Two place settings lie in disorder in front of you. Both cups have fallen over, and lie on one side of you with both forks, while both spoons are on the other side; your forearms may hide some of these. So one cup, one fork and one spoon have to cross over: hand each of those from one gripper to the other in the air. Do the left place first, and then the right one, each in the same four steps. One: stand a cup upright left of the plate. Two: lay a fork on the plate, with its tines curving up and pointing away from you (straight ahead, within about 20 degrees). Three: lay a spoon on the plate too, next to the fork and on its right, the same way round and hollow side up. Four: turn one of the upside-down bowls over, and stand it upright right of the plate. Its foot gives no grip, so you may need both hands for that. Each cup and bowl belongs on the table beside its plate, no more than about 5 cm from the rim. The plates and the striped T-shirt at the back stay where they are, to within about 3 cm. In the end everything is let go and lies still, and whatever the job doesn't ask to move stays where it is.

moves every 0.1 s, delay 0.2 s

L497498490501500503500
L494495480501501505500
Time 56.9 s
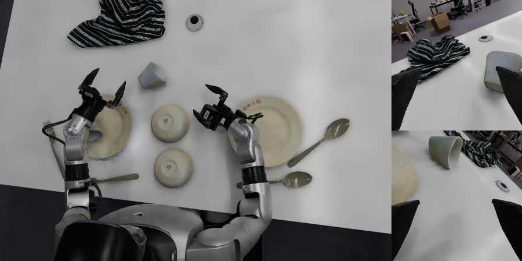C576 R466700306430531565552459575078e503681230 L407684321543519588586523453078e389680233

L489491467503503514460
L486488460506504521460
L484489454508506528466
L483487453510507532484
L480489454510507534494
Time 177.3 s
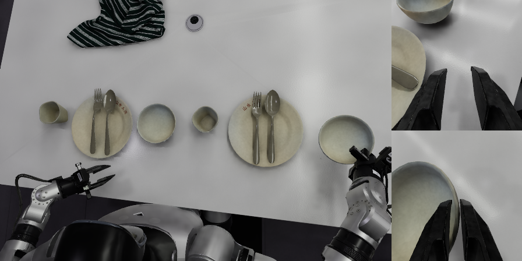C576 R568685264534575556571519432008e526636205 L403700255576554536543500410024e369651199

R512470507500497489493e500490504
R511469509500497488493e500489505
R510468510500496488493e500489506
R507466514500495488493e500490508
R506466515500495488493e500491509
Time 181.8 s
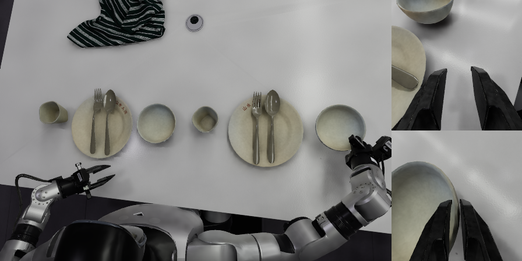C576 R567698273521575562566536434008e526659218 L403700255576554536543500410024e369651199

R503491502500498496493
R501494501
R501496501
R501498500
hold
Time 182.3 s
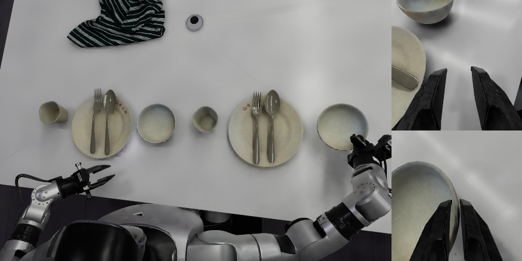C576 R568695274523574563568534435008e526658218 L403700255576554536543500410024e369651199

hold
R500510500
R500519500
R500527499
R499532497
R500527498
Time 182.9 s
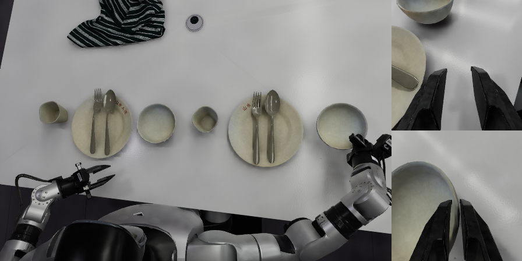C576 R568698274523574564569534436008e526659218 L403700255576554536543500410024e369651199

R500522498
R500514498
R499509499
R500504499
R499504499
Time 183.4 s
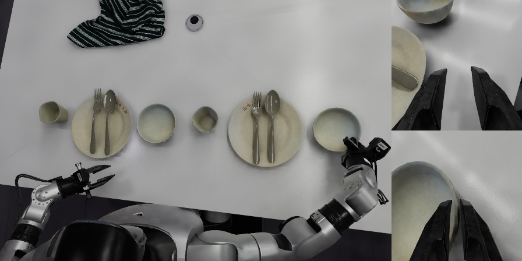C576 R568707274523574563569533436008e525662218 L403700255576554536543500410024e369651199

R499504499
R499504499
R499503499
R499503499
R499503499
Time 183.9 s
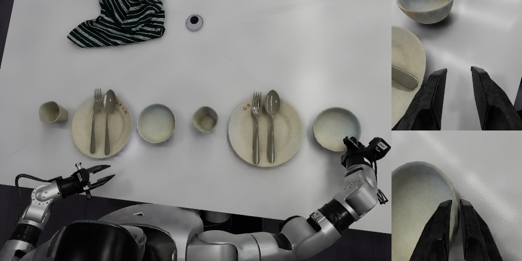C576 R568707274523574564569534436008e525662218 L403700255576554536543500410024e369651199

R499502499
R499502498
R499502498
R499502499
R499502499
R499502499
R499501499
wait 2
R499501499499500501530
R500501499499500500530
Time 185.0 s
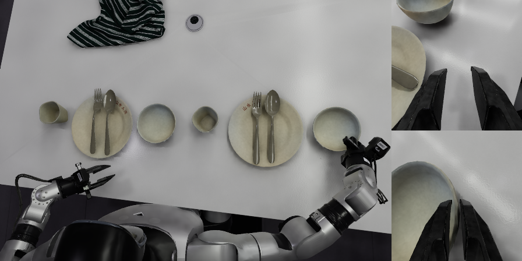C576 R568707274523573564569534436008e525663218 L403700255576554536543500410024e369651199

R501499501501500499522
R502498502
R502497502
R502496502
R501497502
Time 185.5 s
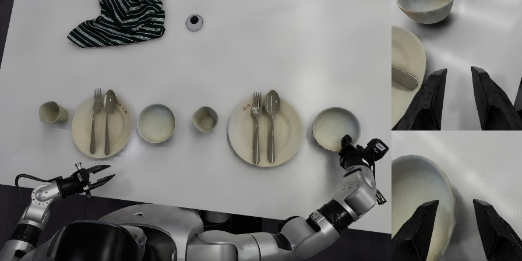C576 R567708273523575562568533435037e524663218 L403700255576554536543500410024e369651199

R498489494
R496482486
R490468482
R487457483
R486454490
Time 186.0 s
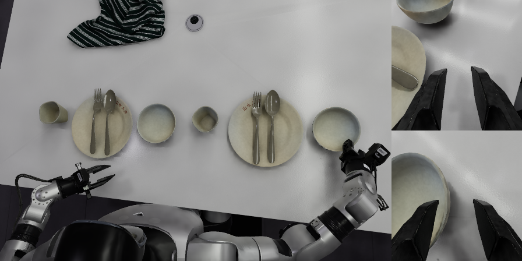C576 R567705269524575561569531434037e524663214 L403700255576554536543500410024e369651199

R487458496
R492473500
R496487499
R499497499
R499498499
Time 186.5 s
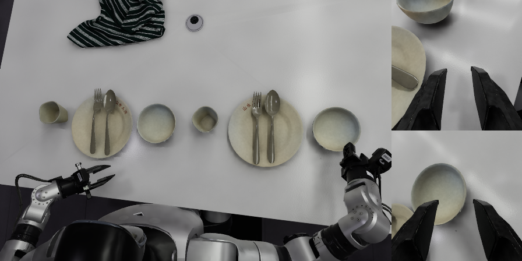C576 R563690266524574563569533435037e525662209 L403700255576554536543500410024e369651199

hold
hold
hold
hold
hold
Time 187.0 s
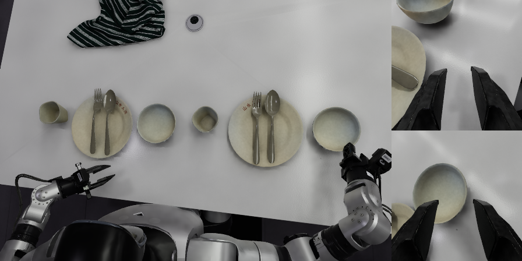C576 R562690266523574563569533436037e525662209 L403700255576554536543500410024e369651199

hold
hold
hold
hold
hold
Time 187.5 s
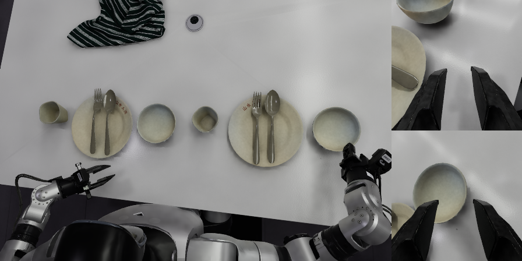C576 R562690266523574563569533436037e525662209 L403700255576554536543500410024e369651199

hold
hold
hold
hold
hold
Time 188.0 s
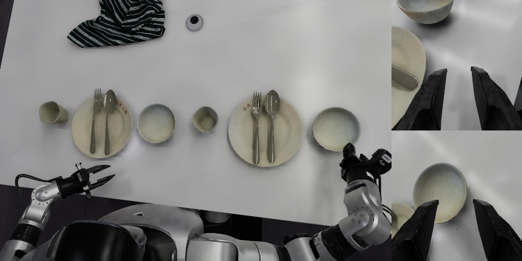C576 R562690266523574563569533436037e525662209 L403700255576554536543500410024e369651199

done
